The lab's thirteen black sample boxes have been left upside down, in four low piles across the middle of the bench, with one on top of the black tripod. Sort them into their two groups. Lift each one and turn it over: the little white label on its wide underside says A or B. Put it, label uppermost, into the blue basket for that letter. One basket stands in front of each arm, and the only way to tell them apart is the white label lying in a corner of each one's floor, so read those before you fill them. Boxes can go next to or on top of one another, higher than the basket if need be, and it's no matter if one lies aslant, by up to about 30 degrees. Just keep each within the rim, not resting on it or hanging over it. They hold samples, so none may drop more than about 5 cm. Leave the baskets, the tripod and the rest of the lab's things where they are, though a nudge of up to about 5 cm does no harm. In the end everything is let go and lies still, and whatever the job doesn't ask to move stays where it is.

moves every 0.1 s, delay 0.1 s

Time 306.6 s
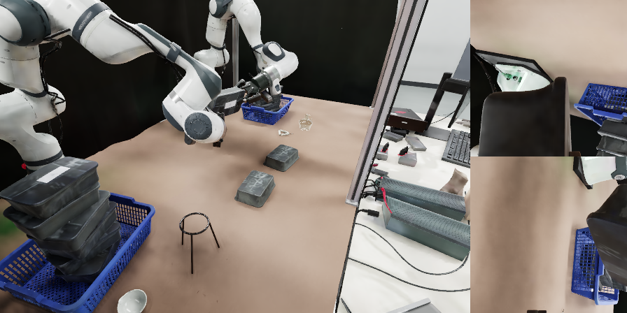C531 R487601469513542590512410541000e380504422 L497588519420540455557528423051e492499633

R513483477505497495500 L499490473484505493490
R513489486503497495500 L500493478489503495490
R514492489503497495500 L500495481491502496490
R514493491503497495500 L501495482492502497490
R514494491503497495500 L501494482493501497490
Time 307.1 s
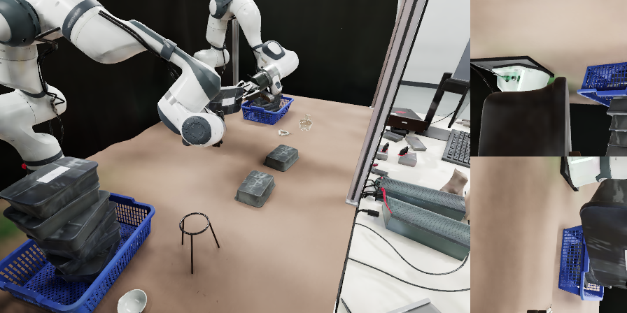C531 R487596463512539591510408537000e379505420 L497586514420539454553510416051e493500632

R515495489503498495500 L501494482493501497490
R515496489503498495500 L500495482493501498490
R515496489503498495500 L500495483494501498490
R515496489503497495500 L500495483494501498490
R515498491502497495500 L500496484495501498490
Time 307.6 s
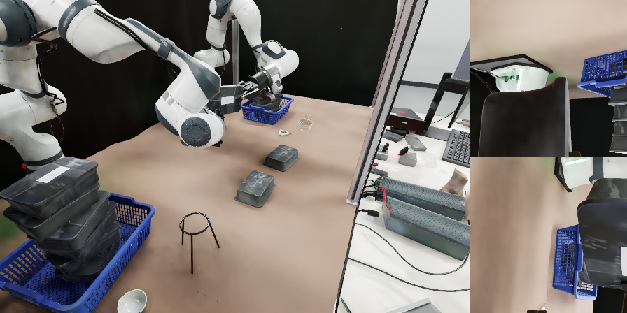C531 R486594460512537592510407536000e379505419 L496585512420538454551503414051e493501631

R516500494502498496500 L500496485496500499490
R516501496501498496500 L501497487
R515502498501498496500 L501498488
R515502498501498496500 L501498488
R515502498502498496500 L501497488
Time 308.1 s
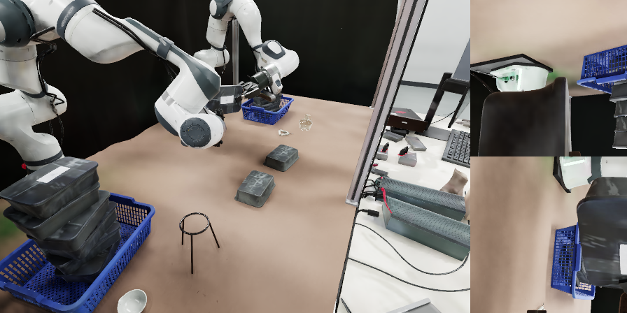C531 R487594459512536592509407535000e380506418 L496584511420538453550500414051e493501631

R515501498501498496500 L501498490
R513501498501498496500 L501499493
R509499499 L501500497
R505498500
R501497501
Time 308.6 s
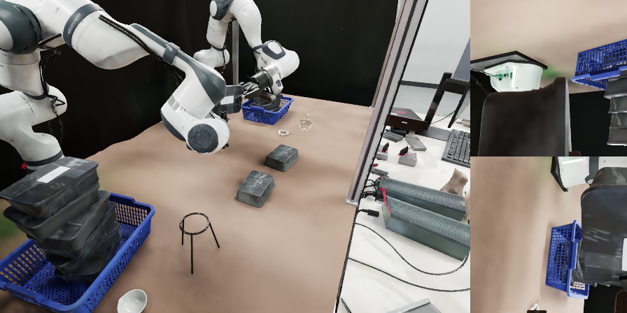C531 R491595458511534593505406534000e382508416 L496584509420537453551499414051e494502630

R499497501
R497498500
R497499500
R497499499
R497498500
R497498500
R497498500
R497498500
R497499500
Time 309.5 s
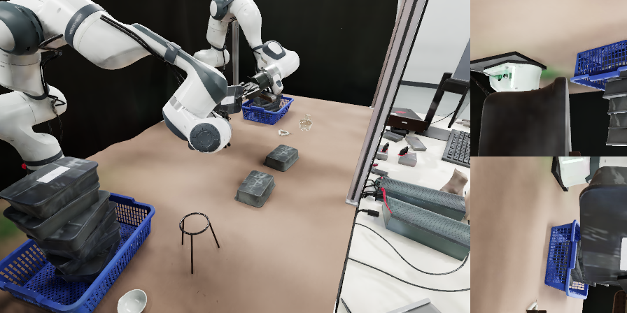C531 R491594458511535593505406534000e383508417 L497584509420537453551499414051e494502630

R497499500
R496500501
R497501501
R498501500
hold
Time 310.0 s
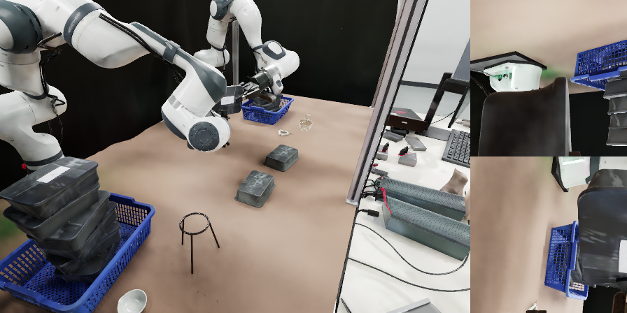C531 R490594458511535593505406535000e382508417 L497584509420537453551500414051e494502630

hold
hold
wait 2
R498498502502503500540 L499498501493500497490
R495496504503504500540 L499498500485500495490
R492494505505506499540 L499499501478500491490
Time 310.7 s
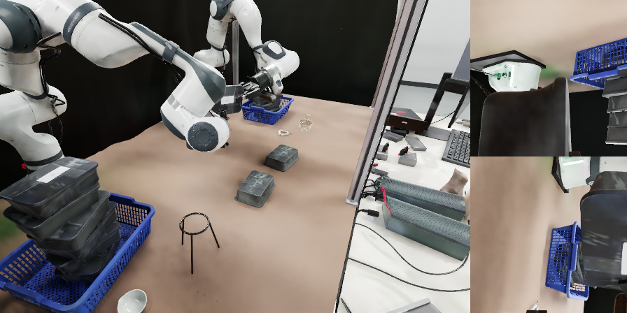C531 R489594459511535593506406534014e381507417 L497583508420535451551495414051e493502630

R492491506506508498540 L500502503475500489490
R491490506506508498540 L501503504475499488490
R491490506506509498540 L501502505475499487490
R492489507507509498535 L502501505475498486490
R492489507507509497522 L501501505475498485490
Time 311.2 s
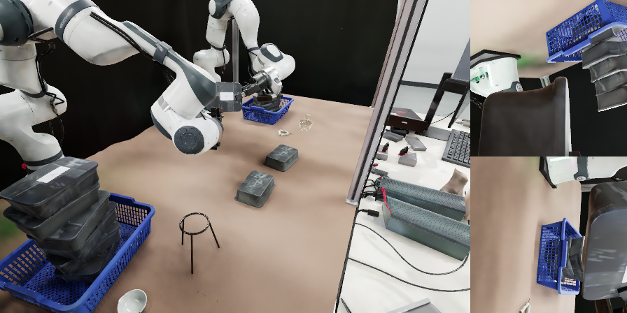C531 R485592460517529594508404529079e377503419 L497583507425528440549462421051e492500632

R492490507507509497509 L501501504475498485490
R492490507506509497500 L500501504475497484490
R493490507506509497500 L500501503476497484490
R493489507506509497500 L499501504477496483490
R493489507506509497500 L499501504477496483490
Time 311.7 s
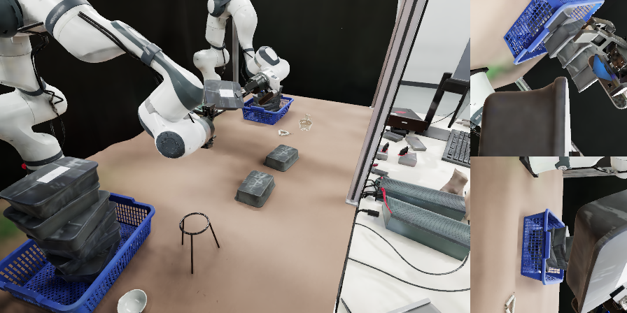C531 R480590463524523594508403521088e372500421 L497582507431519430542432440051e490498634

R493489507506509497500 L499500504478495482490
R493489507506509497500 L499500504478495481490
R494489506506508497500 L499500504479495481490
R494488506506508497500 L499500504480495480490
R494487506506509496500 L499501504480494480490
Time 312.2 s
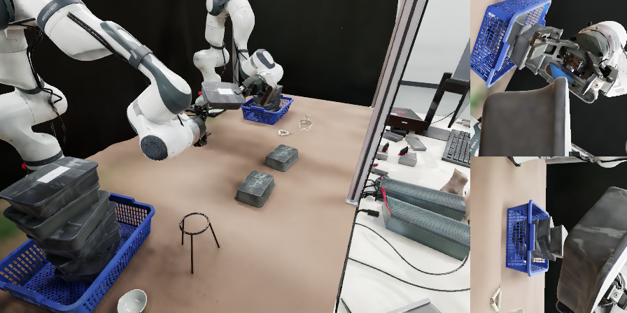C531 R475588465532516593507401514088e367496423 L498582507440511421526409468051e488496636

R493486506507509496500 L499501503480493479490
R492486506507508496500 L499501503481493479490
R490482517509511495500 L498501504482493479490
R489478527512514494500 L498500504482493478490
R496481537510512495500 L498500504488495484490
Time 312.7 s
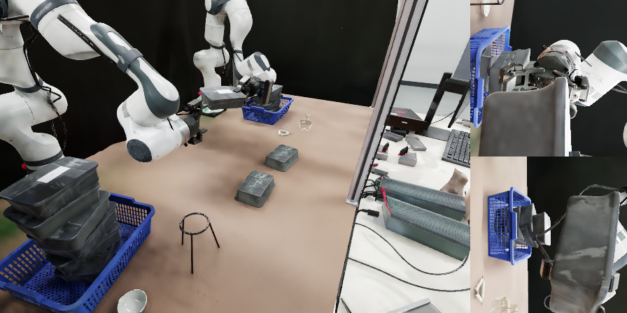C531 R472585469542507590504400505088e363494426 L498581507449504414507401491051e487496637

R503486541506508496500 L497500504493497490490
R508489530503505497500 L497499503497499494490
R517491526501504498500 L498499502498499496490
R521492523501504499500 L497500502499500497490
R523493522501503499500 L497500502499500497490
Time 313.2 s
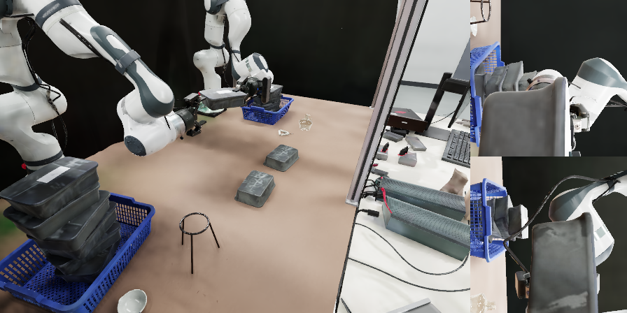C531 R471584481547502588502400501088e360493430 L498581507451502413501400497051e486495638

R521492517501503499500 L498501502
R522492516501502498500 L499501502
R522493514502503498500
R523494514502503499500
R522495514502503499500
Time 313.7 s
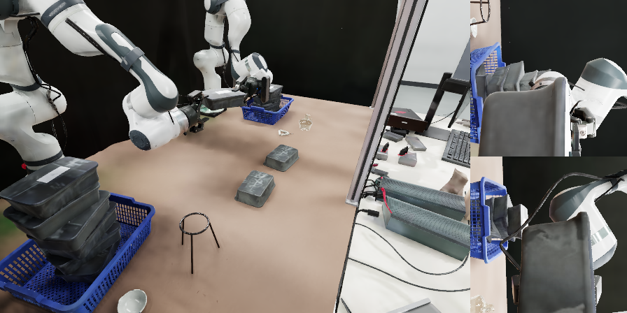C531 R473583486547502588502400502088e360493431 L498581508451503413499400498051e486495639

R522496513502502499500
R522496513502502499500
R523497512503502499500
R523497512503503499500
R522498509503503499500
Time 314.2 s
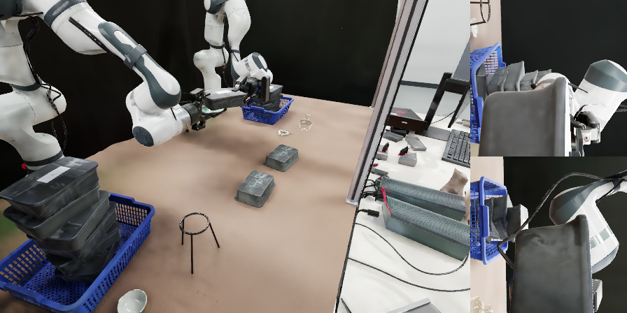C531 R475582490547503588502400502088e361493432 L498581508451503413499400498051e486495639

R521499507503502499500
R520499505503502499500
R520499505503502499500
R519499505503502499500
R519499505503502499500
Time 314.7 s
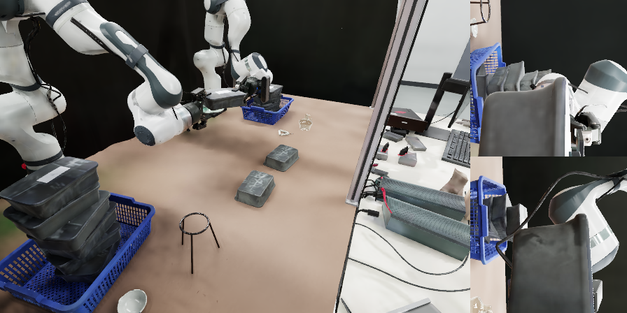C531 R477582490547502588501400502088e362493432 L498581508451503413499400498051e486495639

R516500504502502499500
R511501503
R506501502
R502499500
R499498499
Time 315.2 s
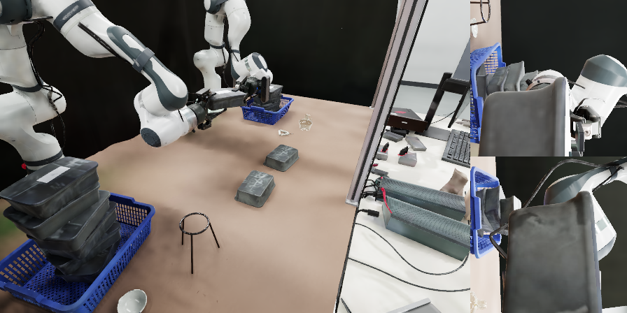C531 R481582492548500588501400500088e365495431 L498581508451503413499400498051e486495639

R498497499
R498498499
R497498499
R497498499
R497498499
R497498499
R497498499
R497498499
R497498499
R497499500500500501460
R497500500500500501460
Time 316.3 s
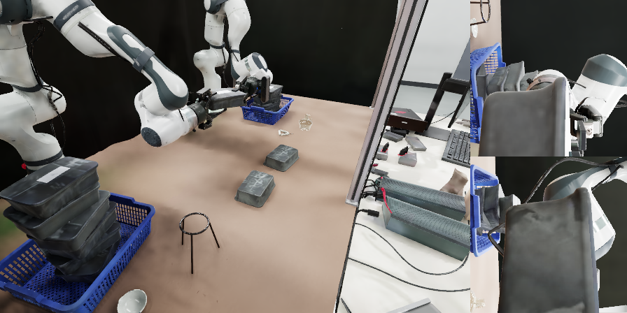C531 R481582491548500587500400500079e365494431 L498581508451503413499400498051e486495639

R497501500501500501460
R498501500501500501460
R498501500501500501460
R499501500501500501460 L499498499
R499501500501500501460 L499498500
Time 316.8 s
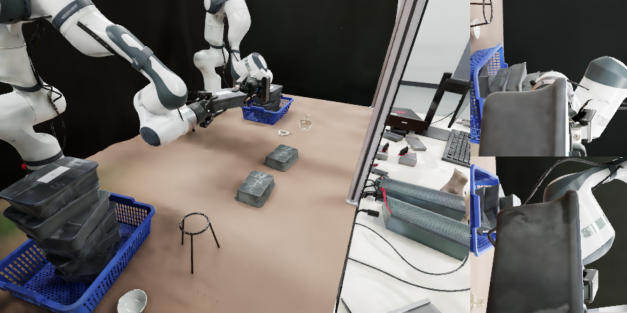C531 R480582491549500587500400500050e364494431 L498582508451504413498400497050e486495639

R499501500501500501460 L499498500
L499498500
L499498500
L499498500
L500498500
L500498500
L500498499
L500498499
L500498499
L500498499
L500498499
L500498499
L500498499
hold
L500498499
L500498499
L500498499
L500498499
L500498499500500500538
L500498500500500500538
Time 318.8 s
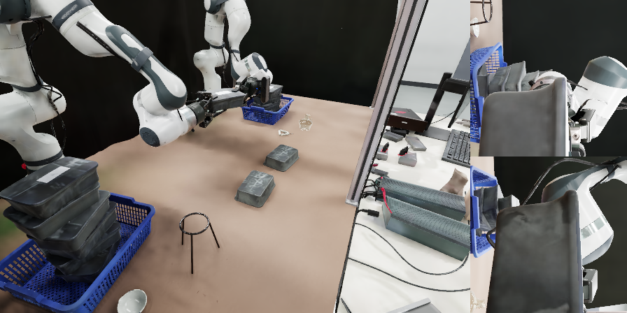C531 R480582491549500587501400499050e364494431 L497581508451503413499400497053e486495639

L500498500500500500538
L501502501501499499531
L503508502503498499518
L503512504503498499506
R503497500 L502512504503498499500
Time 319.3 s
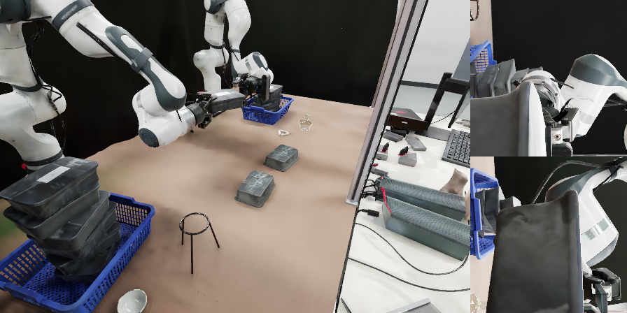C531 R479583491549500587503400499050e364494431 L497578507450500414499400500088e486495639

R503497501 L501512504503498499500
R503497501 L500510504
R503497501 L499506503
R503497501 L499502501
R503497501
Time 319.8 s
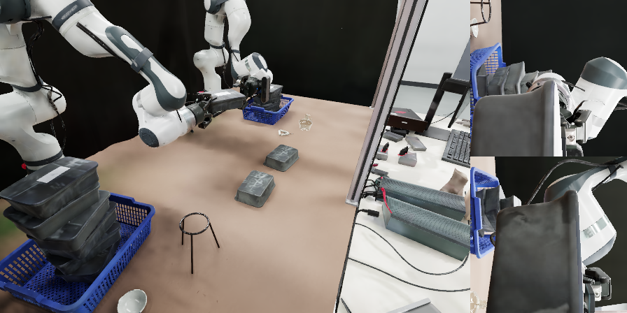C531 R480582491549500587502400499050e364494431 L498582508451503413499400497088e486495639

R502498501
L502498505
L505498510
R496501494 L512498522
R492501488 L518497533
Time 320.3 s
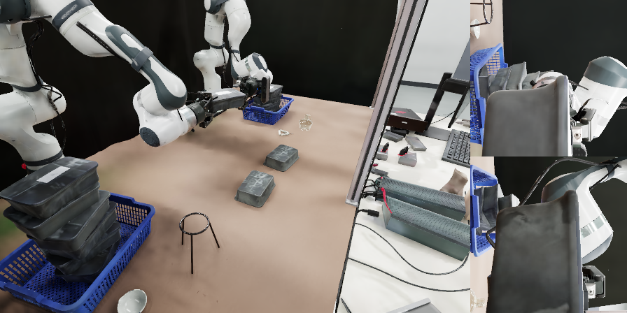C531 R480582491549500587501400499050e364494431 L499583509452504412498400497088e486495639

R486493477499498500490 L517496533500501500500
R478484468498497501490 L513496528501502499500
R473476464499496501490 L508496521502503499500
R468469463499496503490 L505497516502503499500
R464467464498495503490 L505498514502503500500
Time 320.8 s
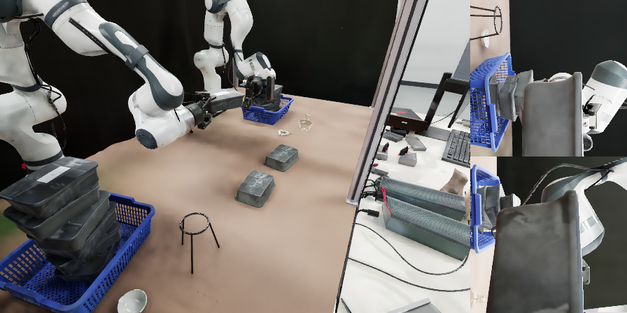C531 R477577480546501589499400501050e360492431 L506584516453506412496400495088e486494642

R463468467498495504490 L505499514503503500500
R462468468498496504490 L506499514503503500500
R462469468499496504490 L507499514504502501500
R463471469499496504490 L508499513504502501500
R463472468499496504490 L507501508505502500500
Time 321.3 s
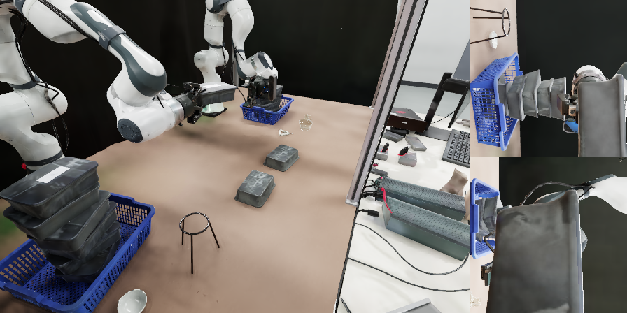C531 R470567469542504591500400504050e350489432 L509585519453508412495400494088e487494642

R464472467498496505490 L507503502506502499500
R465473469498496505490 L506504498507502499500
R465473468498496505490 L507504494507502498500
R465473468499495504490 L506505491508502498500
R467474468499495504490 L505507489508502498500
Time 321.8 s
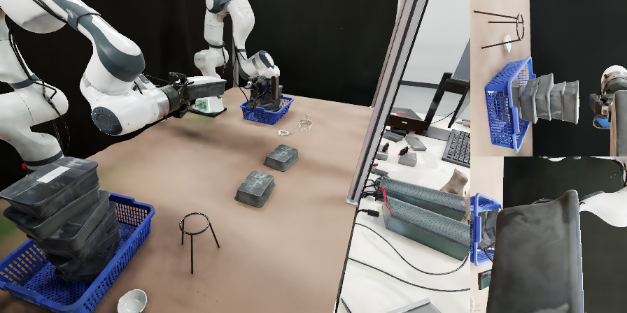C531 R460558457538507592501400507050e343488434 L512588519454515412491401488088e487494643

R468475466499495504490 L505508487508503499500
R468477464498495505490 L505509486508503499500
R469478465498495505490 L506511486507503499500
R469479464498495505490 L507513485507502499500
R468480464498495504490 L507515484508502499500
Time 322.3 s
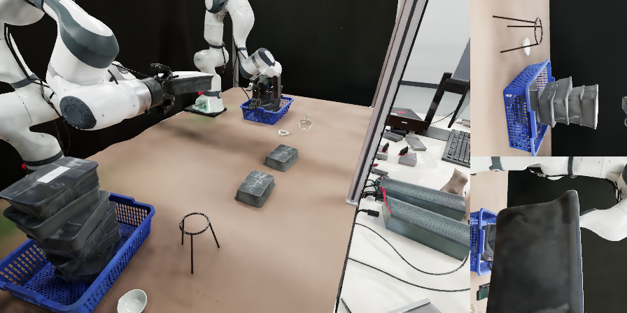C531 R451550443533509594501400510050e339487433 L514589516455522413487403481088e486494641

R469482465498495504490 L507516484508502499500
R468484464498495505490 L508515483508502499500
R468486462498495505490 L508515483507502499500
R469488463498495505490 L508515483507502499500
R469490461498494505490 L508515483507502499500
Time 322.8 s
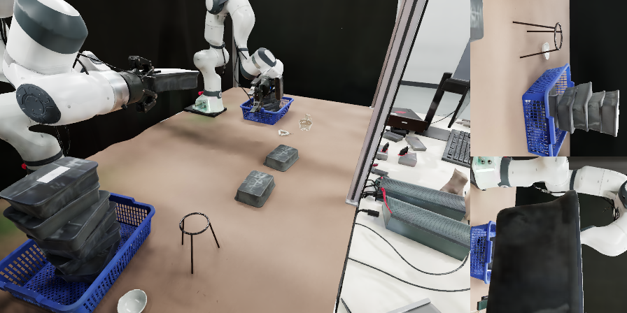C531 R441544429529513595501401514050e338488431 L516593512456530415484405475088e488495639

R470493459498494505490 L508516482508502499500
R472496459499494505490 L508515483508502499500
R472499457499493505490 L509515482508502499500
R471501456500493505490 L509515482508501499500
R472502457500493504490 L509515483507501499500
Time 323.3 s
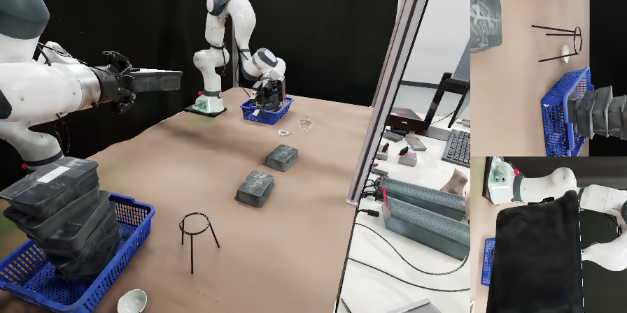C531 R431542416524518596503402518050e339488427 L519596508457538418480407468088e489497636

R471504456499493503490 L509515483507501499500
R470505456499492503490 L509516483508501499500
R471505457499492503490 L509515483508501499500
R470505457499493503490 L510515482507501499500
R470505456499493502490 L510516482507501499500
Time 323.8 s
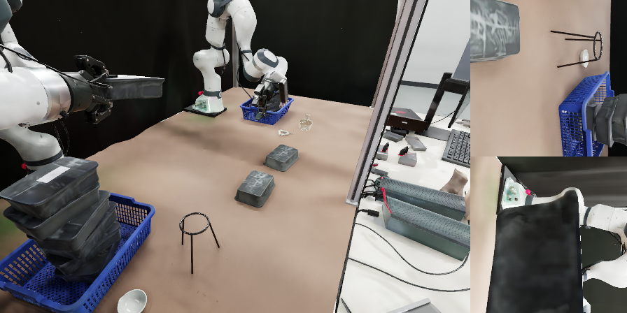C531 R423543401518521596503402521050e343490419 L521600504459545420477411462088e491499632

R470505457499493502490 L510516483507501499500
R469505456499493502490 L510516483508500499500
R468505455498492503490 L511516483508500499500
R468505456498492503490 L511516483508500499500
R468505455499492503490 L511516483507500499500
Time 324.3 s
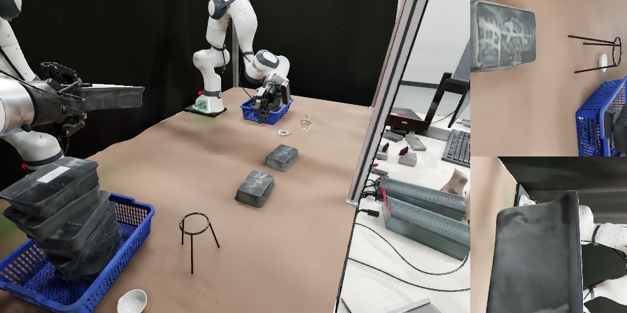C531 R413545386512524596502403524050e347494410 L523603500461551424475414455088e492502629

R468504454499493503490 L512517483507500499500
R469504456499493503490 L512517484507500498500
R468505455499493503490 L513517483508500498500
R467506455499493503490 L513517483508500498500
R468506457499493503490 L512516483508500498500
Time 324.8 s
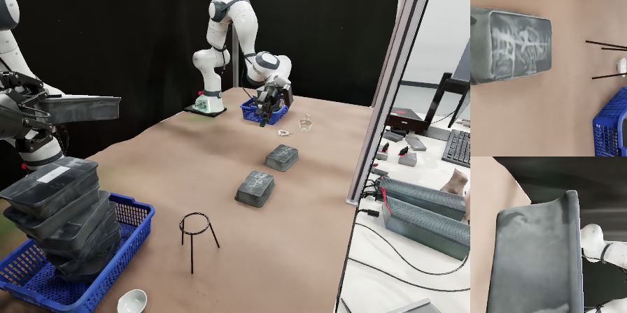C531 R404546371506528596500404528050e351499400 L525607496463558427472418450088e493505625

R469513459499493503490 L513517482508500498500
R470520460499493503490 L514519482508500498500
R475518468500494503490 L513517484507499498500
R481523477501496503490 L513518484507499498500
R485524485502497503490 L513517484507499498500
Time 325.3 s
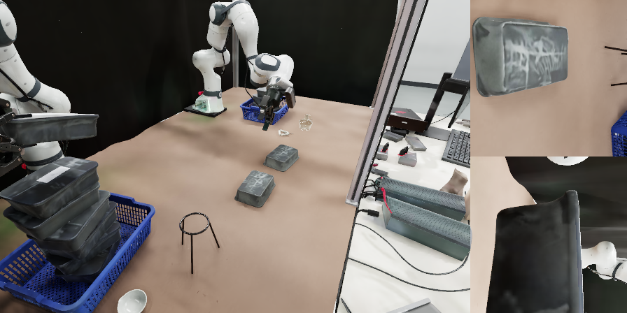C531 R397553359501531595499405531050e354505391 L528610491465564431469423444088e494508620

R486524491502497503490 L512516485507499498500
R488518494501498503490 L511514487506500499500
R489516495 L510513489506500499500
R489515497 L510513490505499499500
R489514498 L510513491505499499500
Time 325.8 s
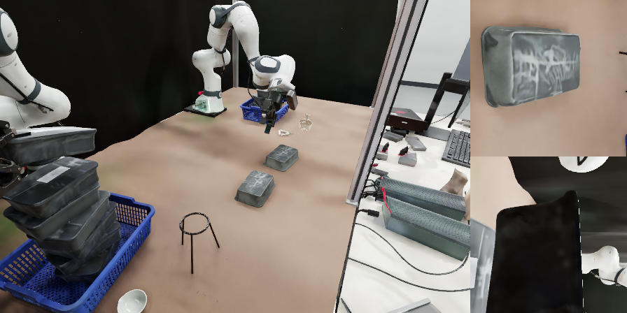C531 R396560357500530595499405530050e356509387 L530613488466568435467427441088e494511617

R490514499 L509512492505499499500
R490513501 L509512492505499500500
R490513502 L509512492505499500500
R489513503 L509512492505500499500
R489513503 L508512493504500499500
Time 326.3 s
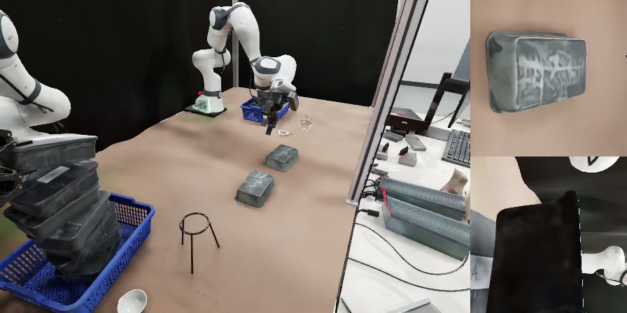C531 R396564356500530595499405530050e356510386 L531614486467570436466428439088e494512615

R490510503 L507511494504500500500
R490507503 L506510496504499500500
R490505504 L506509497503499500500
R490504504 L506508497503499500500
R490503504 L506508497503499500500
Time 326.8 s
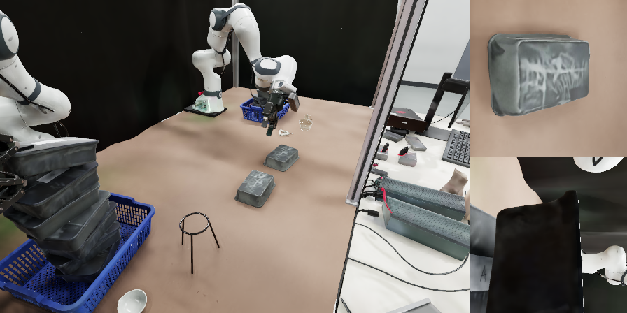C531 R395566356499530595500405530050e356510386 L531615486468571437466429438088e494514614

R492502504 L506507497
R494501503 L504506497
R496499502 L502503498
R498498501 L500501499
R499497501
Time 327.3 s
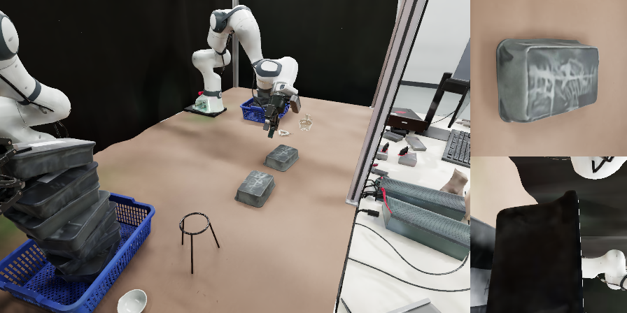C531 R394567356498529596501404529050e356510386 L533617485468572438467431436088e495515613

R499497501 L499498501
R500497501 L499498502
R500497501 L498499502
R499497501 L498499502
R499498501 L498499502
L498499502
L498499502
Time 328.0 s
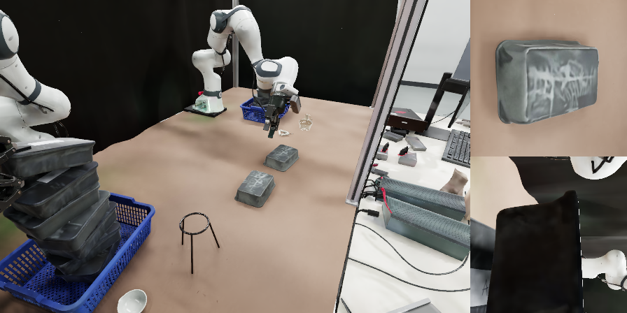C531 R393566357498529596501404529050e356510386 L533617484468572438467431436088e495515613

L498499502
L499499502
L499499502
L499499502
L500499502
L500499502
R500503500494500499518 L499499502
R500507501489500499518 L499499502
R501510498484500499518 L499499502
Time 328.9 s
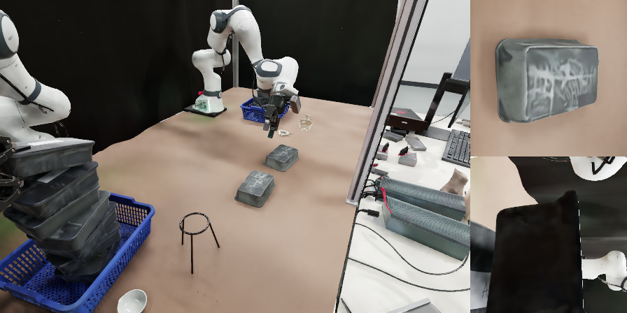C531 R393567356498532595501405532054e356508388 L533617485468572438467431436088e495515613

R502511496482500499513 L499499502
R503510492481500499500 L499499502
R503510489481501499500 L500499501
R502502483487501499500
R502495478492501499500
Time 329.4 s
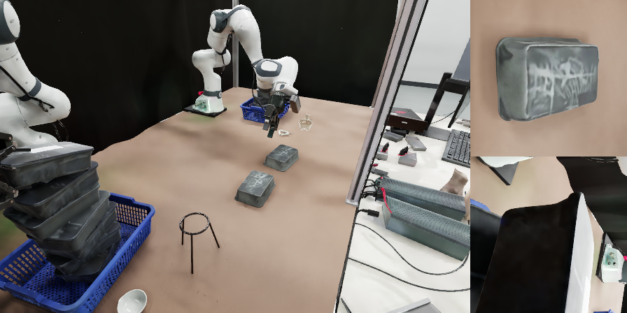C531 R393569354498552585500415552067e354503394 L532616485468572438467431436088e495515613

R502485473496501500500
R503479468
R505461469
R507448470
R521453480500504501500
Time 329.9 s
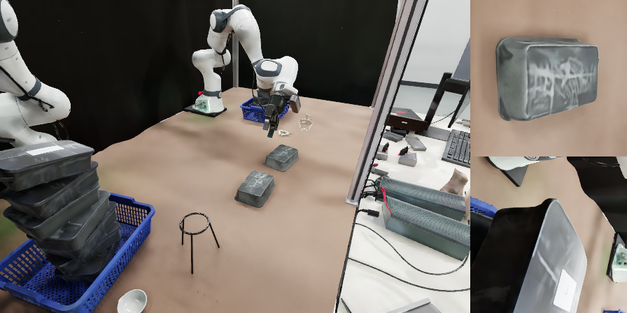C531 R391555348498555584499416555067e353503394 L532616485468572438467431436088e495515613

R536464490500507501500
R539480496500507501500
R542498503501507501500
R544511509501508501500
R548519513501509501500
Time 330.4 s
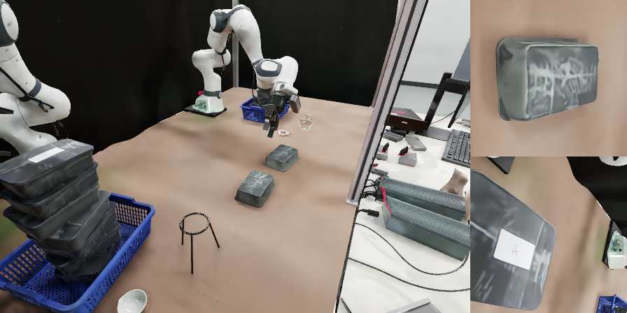C531 R402549350502556582503417556067e355504394 L532616485468572438467431436088e495515613

R549524518501511500500
R548523522501512500500
R546520524501512499500
R545517526501512499500
R546516526501513499500
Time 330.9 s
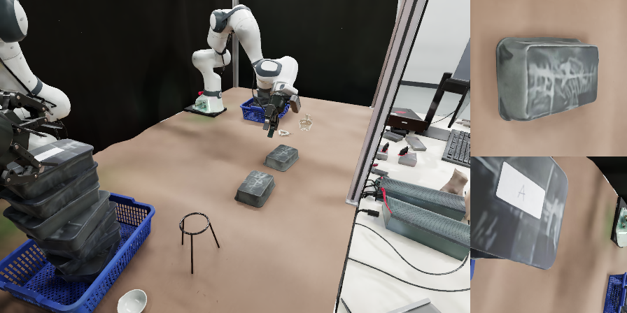C531 R416558356507557582507418557067e357502398 L533616485468572438467431436088e495515613

R546515526501513499500
R546516526502513499500
R547516526502513500500
R546517525502513500500
R547517524501513500500
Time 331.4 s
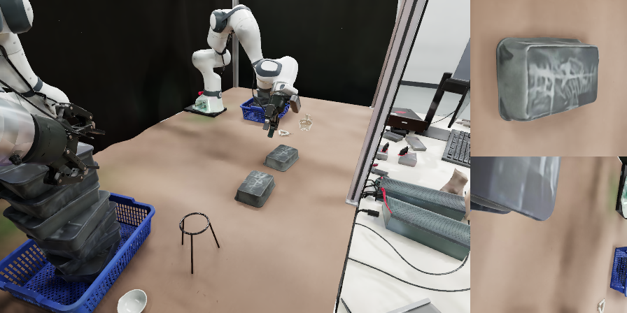C531 R431567366516558580513418556067e357498404 L533616485468572438467431436088e495515613

R547516524501513499500
R547515523502513499500
R547514523502513500500
R547515522502513500500
R547514521502513500500
